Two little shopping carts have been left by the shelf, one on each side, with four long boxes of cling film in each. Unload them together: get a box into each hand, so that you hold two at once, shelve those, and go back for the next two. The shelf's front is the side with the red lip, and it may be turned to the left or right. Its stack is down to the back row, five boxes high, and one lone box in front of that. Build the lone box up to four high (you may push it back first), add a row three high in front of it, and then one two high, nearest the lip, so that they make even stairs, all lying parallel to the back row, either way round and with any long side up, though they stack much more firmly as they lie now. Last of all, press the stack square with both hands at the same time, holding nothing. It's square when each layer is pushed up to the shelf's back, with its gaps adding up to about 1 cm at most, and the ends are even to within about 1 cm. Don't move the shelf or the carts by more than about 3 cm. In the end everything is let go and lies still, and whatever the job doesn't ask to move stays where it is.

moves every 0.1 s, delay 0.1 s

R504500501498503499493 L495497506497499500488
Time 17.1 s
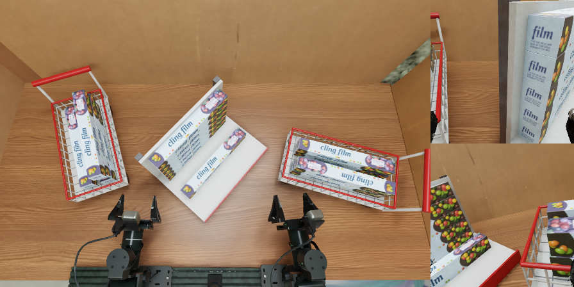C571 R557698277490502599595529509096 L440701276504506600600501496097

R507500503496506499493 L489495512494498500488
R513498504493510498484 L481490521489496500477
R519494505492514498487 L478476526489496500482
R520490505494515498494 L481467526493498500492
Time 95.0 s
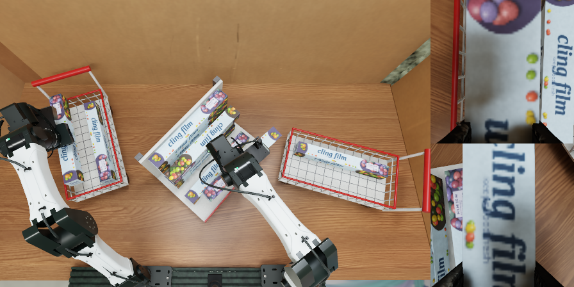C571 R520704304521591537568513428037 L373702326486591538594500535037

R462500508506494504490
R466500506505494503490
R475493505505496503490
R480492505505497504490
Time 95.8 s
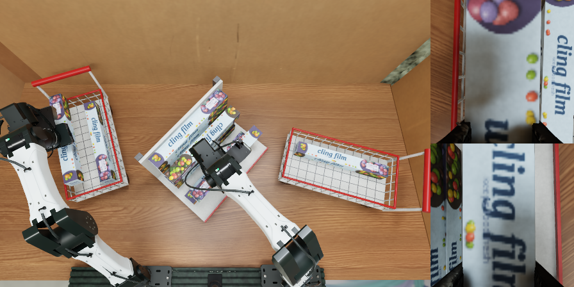C571 R509712306518590539573515433037 L373702326486591539594500535037

R486493503504498503490
R486494502504498503490
R486495502504498502490
R489496500503498502490
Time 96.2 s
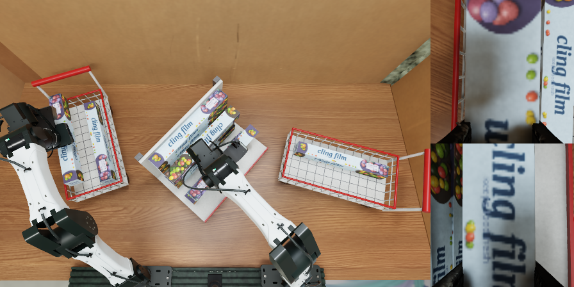C571 R506713307516590541573517434037 L373702326486591539594500535037

R491495499502498501490
R493492499
R494492499
R493491499
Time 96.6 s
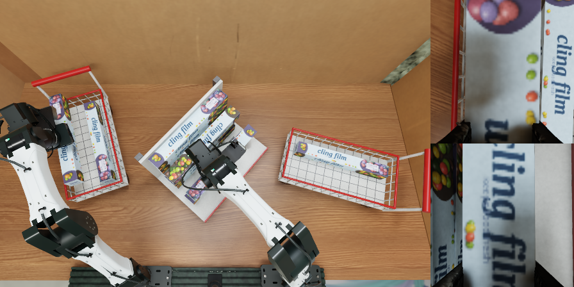C571 R506714308516590541574517435037 L373702325486591538594500535037

R493490499502499501490
R494491499
R496491501
R498491502
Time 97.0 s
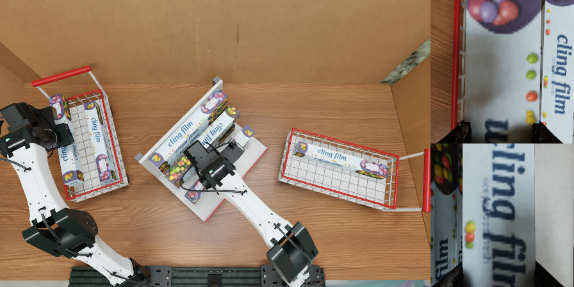C571 R504714307515590542575517436037 L373702325486591538594500535037

R499492502
R500494501
R500496500
R500497500
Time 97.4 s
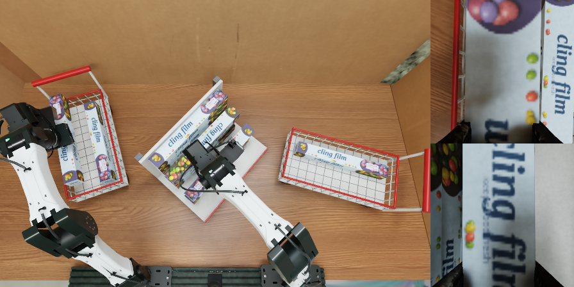C571 R504713307515589543574518436037 L373702325486591538594500535037

R500497500
R500497500
R500497500
R500497500
R500497500
R500498500
R500498500
R500498500
R500498500
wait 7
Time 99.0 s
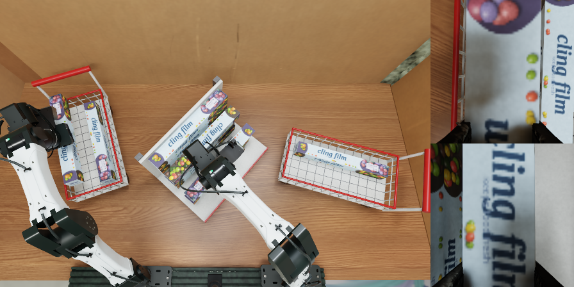C571 R504712307515589543574519436037 L373702325486591538594500535037

R500508499500500501490
R500516499
R501526498
R504536495
R504530494497500499490
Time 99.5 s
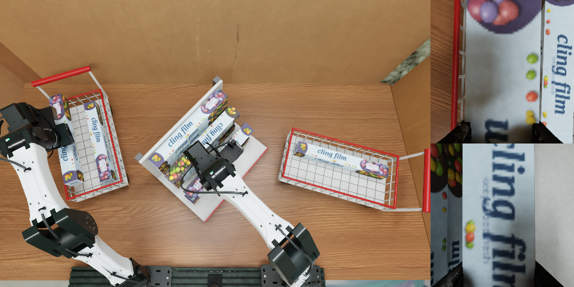C571 R503716308513588545574522436037 L373702325486591538594500535037

R504521495497500498490
R503514496
R502513497
R502513497
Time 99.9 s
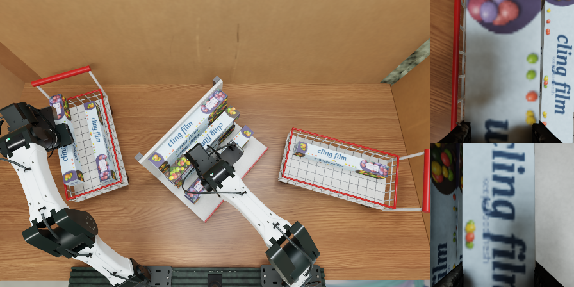C571 R504718308513588545574522436037 L373702325486591538594500535037

R502513497
R502512496498500499527 L508495497500502500490
R502510497498500499527 L516489494501504501490
R500504499498500499522 L526480491502507502490
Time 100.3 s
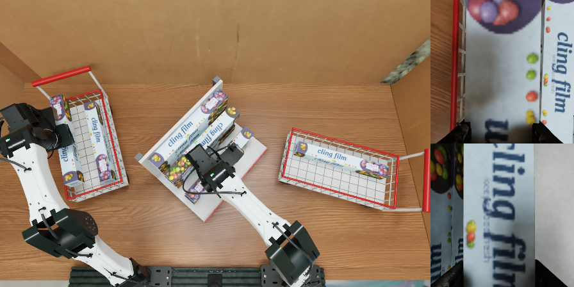C571 R504719307513589545574521436062 L374702324487592537594500534037

R500501500 L533472492503510503490
R499498501 L537469494504512504490
R498493501 L542472495503513503490
R497489503 L543477493502513502490
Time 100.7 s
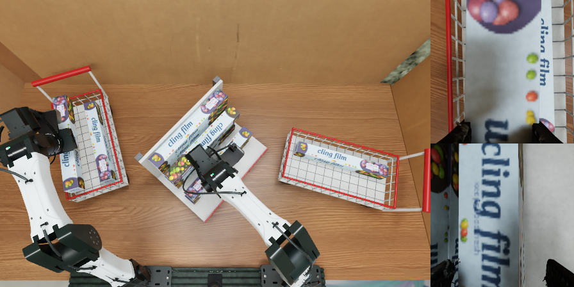C571 R505719307514589544574520436062 L382694319486590541596502528037

R497487503 L542479493502513502490
R498490502 L532486497502510501490
R498486502 L533486497502510501490
R498479502 L536486495502511500490
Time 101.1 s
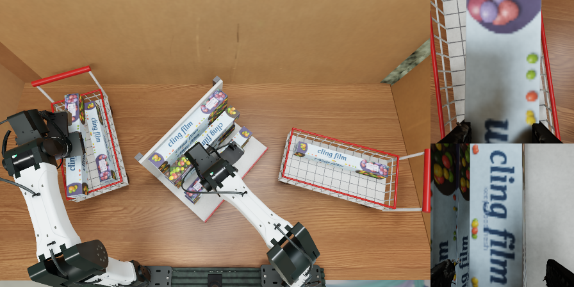C571 R504716307514589543574520436062 L392686315488589544598505518037

R497473503 L542483493502512501490
R496479504 L533484497502510500490
R504485502500501501500 L534484497502510500490
R512487500500503501500 L536486497502511500490
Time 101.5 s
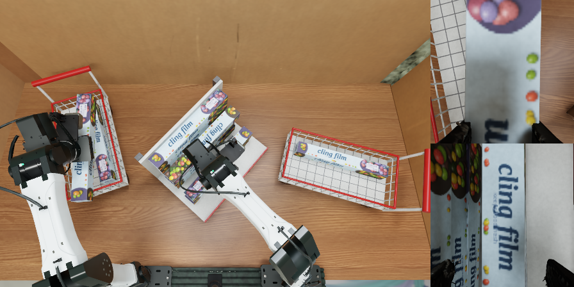C571 R504709307514589544574520436062 L403680311491588546599506508037

R517484500500504501500 L542482496503512501490
R516483500500504501500 L534485497503510501490
R527486501500507501500 L533486496502510501490
R536489500500509501500 L535489495501510500490
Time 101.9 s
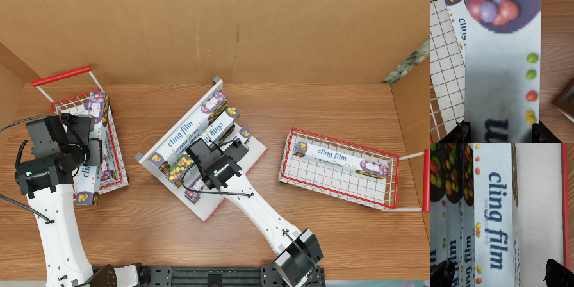C571 R508706306516589542572519433062 L413674308494586550600508498037

R546491498500511500500 L541488494501512501490
R537493498499509500500 L532489497502509501490
R536496498499509499500 L532489496501509501490
R540500497498509498500 L535491496500509501490
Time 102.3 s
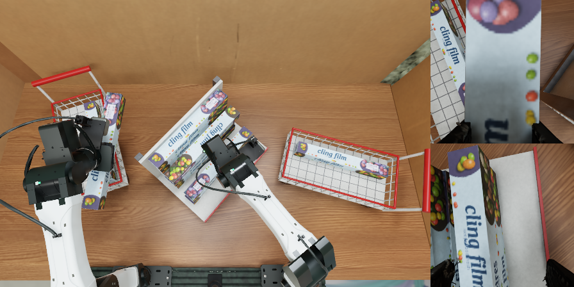C571 R519703306519589542565520427062 L424669305498586551599509488037

R548500496498511498500 L542488496501511501490
R538498497499509499500 L532486499503508501490
R537498498499509499500 L532485499504507501490
R540500498498510498500 L536485499504507501490
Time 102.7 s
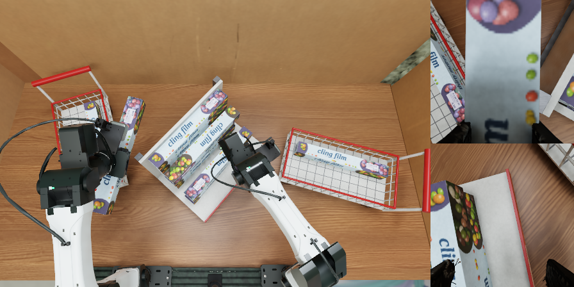C571 R531703306523589538558519421062 L435668302503586550597511476037

R547501498498512498500 L544484498504509501490
R537500497498509498500 L533485500504506500490
R537500497498509498500 L532486501504505500490
R540501497498510498500 L535488501504505500490
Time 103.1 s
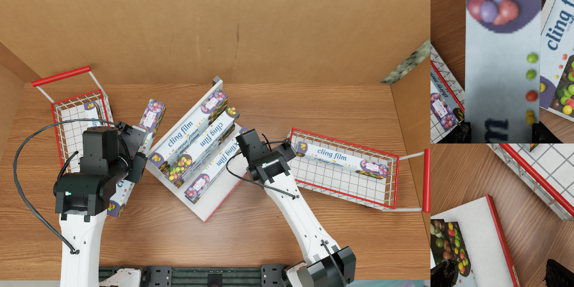C571 R543703306528589535549518415062 L447666300507586550593512467037

R548502497497512498500 L544489500504507500490
R537501497498509498500 L533489501504505500490
R536500497497509498500 L533491502503504500490
R539501497497509498500 L536493503503505500490
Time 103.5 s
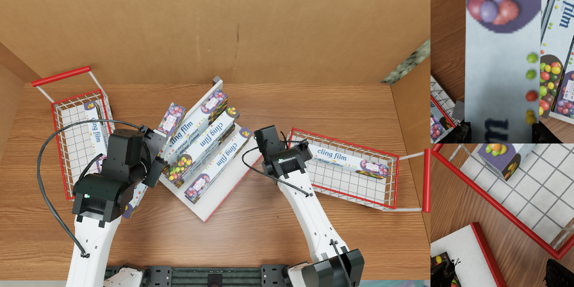C571 R554704306533589531538517409062 L458666298510586550590514458037

R546502498497512499500 L545496504503506500490
R536502498497508499500 L534499506502504500490
R535502497496508498500 L534503510502503500490
R538503498495509498500 L538507513502504501490
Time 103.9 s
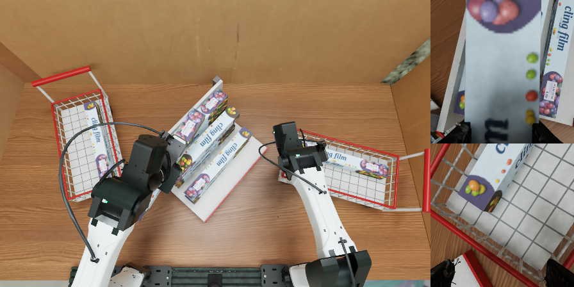C571 R567704306536589526526517405062 L469666295514585550586515451037

R545504500495511498500 L546512513500506501490
R534504502496508499500 L536512511499504501490
R533504504495508499500 L534514514500502501490
R537504505495510499500 L536515516501503501490
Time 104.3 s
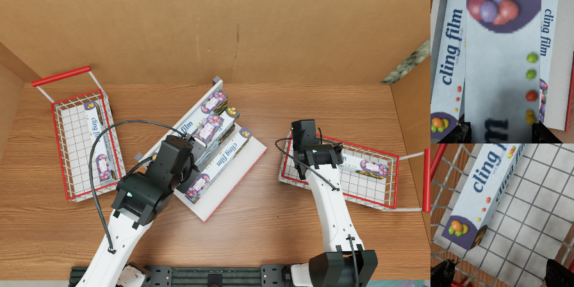C571 R578704305540590519514514402062 L480669296516586548581516444037

R545504507495512499500 L542521516500504502490
R534504505495509499500 L533521513499503502490
R532504505495510499500 L530525515499502503490
R534504506495511500500 L529529517499501503490
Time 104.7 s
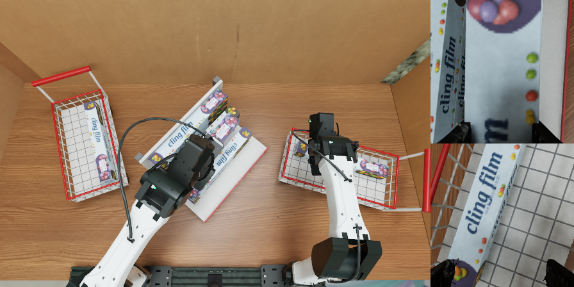C571 R589705307542590511503511401062 L490674299518586548578518440037

R542504508495514500500 L532539518497502504490
R533505505496511500500 L525537514496501504490
R530506506497512500500 L522540513496501504490
R529506505496512500500 L521539514497500504490
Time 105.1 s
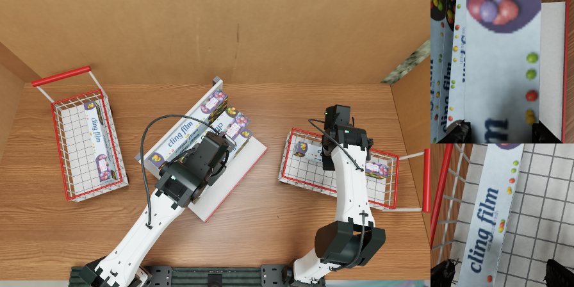C571 R600705308542591503491508401062 L497682303517587547576519438037

R532507507496513500500 L522541514497501504490
R529508505496512501500 L521542512496501504490
R520507503497508500500 L516533508497500504490
R515509502498507500500 L513528506497500503490
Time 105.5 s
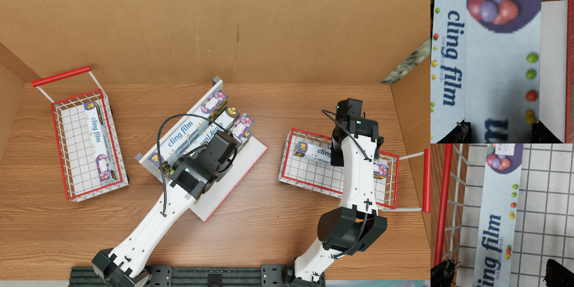C571 R608706310542591496479505402062 L501690306516588545574520436037

R513511501497506500500 L511526506498500502490
R513513501497505501500 L511527507
R513514500497505501500 L509528505497500503490
R512512500497504501500 L509527504497500503490
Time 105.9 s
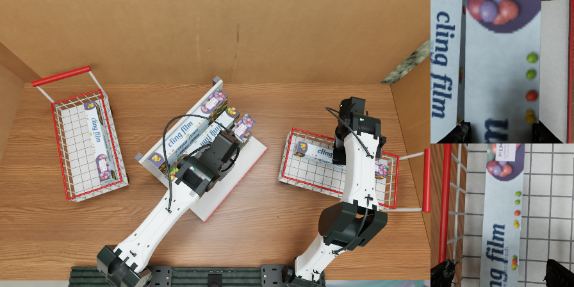C571 R610708311541591493475504403062 L502694307515588545574520436037

R511511500498504500500 L509525504498500503490
R510511500497504500500 L510525505498500503490
R510512499497504501500 L509525505498500503490
R510512500497504501500 L509524504498501503490
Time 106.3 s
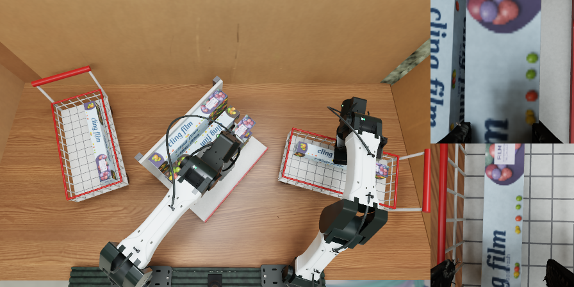C571 R611709311541591493474504404062 L502696308515588545574520436037

R509510499497503501500 L508521502498501503490
R507507499498502500500 L508518502498500502490
R506506499 L508516502
R506506498 L508516502
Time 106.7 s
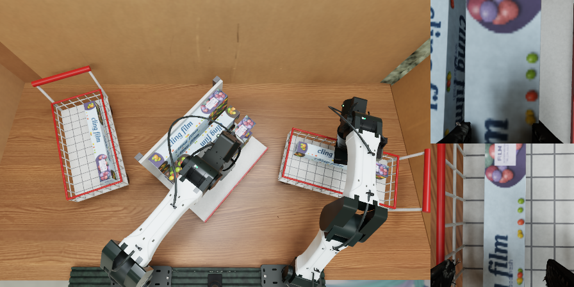C571 R612710311541591492472504404062 L503698308515588545574520436037

R506506497497502501500 L508516502
R505506499 L507514501
R504504499 L504508500
L501502501
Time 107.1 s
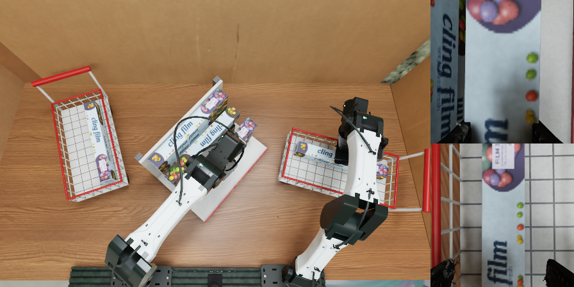C571 R613712311540591489471501404062 L505702309513589543573521435037

hold
hold
hold
hold
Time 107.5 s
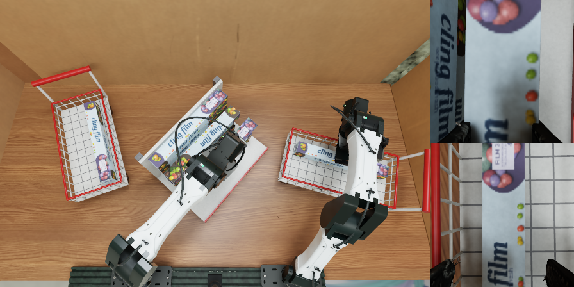C571 R614712311540591489471502404062 L505702309513589544574521436037

hold
L500509499
L499518498500501500490
L498528496
L498529496
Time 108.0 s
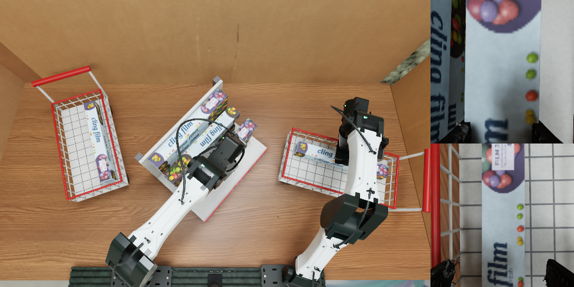C571 R614712311540591489470501404062 L505708309513589544574521436037

L499516497
L499505497
L498502497
L498501497
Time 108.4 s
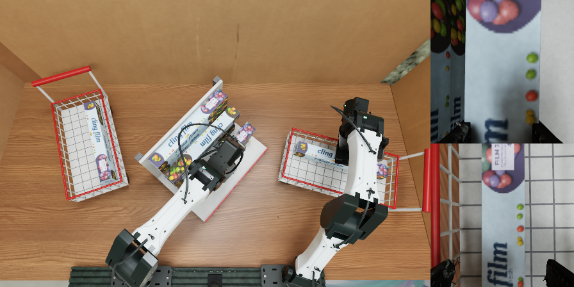C571 R614712311540591489470501404062 L505712309514589544574521436037

L498501497
L498501497
L498501497499501501526
L498500497499501500526
L499500498499501500521
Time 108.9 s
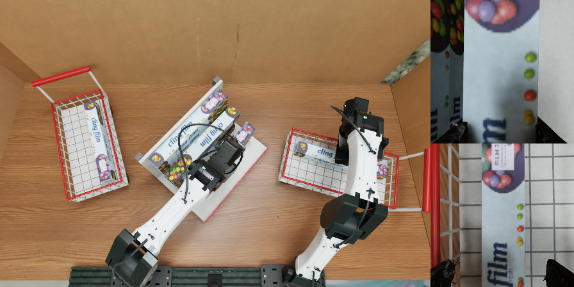C571 R614712311540591489470501404062 L504713309513589544574521436061

L500496499
L501495500
L501495500
L502492501
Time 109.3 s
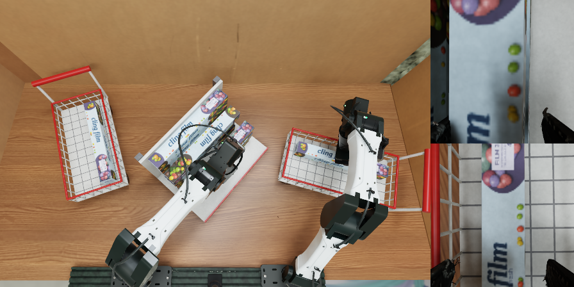C571 R614712311540591489470501404062 L504713308513589543573521435061

L503488502
L504480504
L506472506503500498500
L507460508504500497500
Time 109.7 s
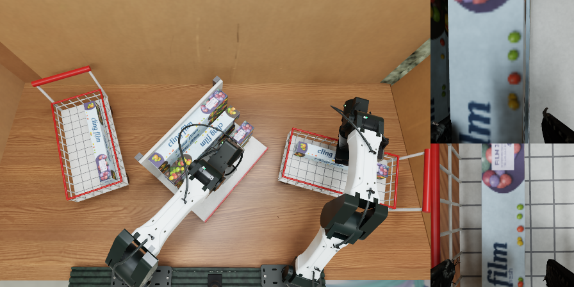C571 R614712311540591489470501404062 L503711307511590541573521435061

L505452508504500497500
L506460509504500497500
L498463509504497496500
L487465507502495496500
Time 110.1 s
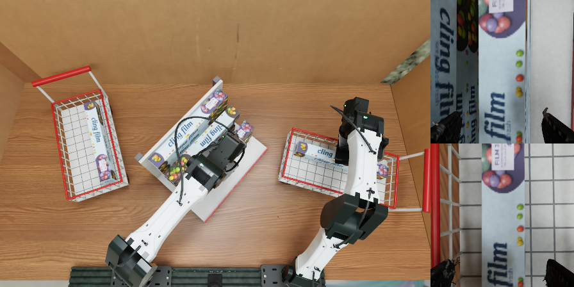C571 R614712311540591489470501404062 L504700307512590542573521435061

L483463508503493496500
L476458511504491494500
L472456511505489494500
L469456511505488493500
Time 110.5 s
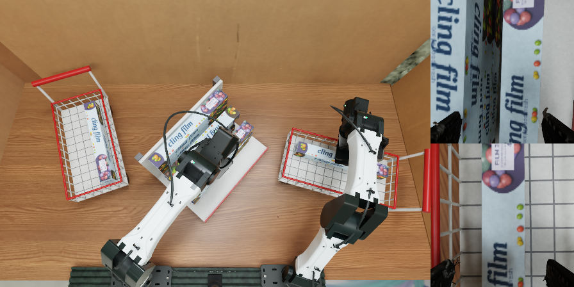C571 R614712311540591489470501404062 L496691308510591541576520439061

L477464510505490494500
L474468510504490494500
L470470509503489494500
L463468511504487494500
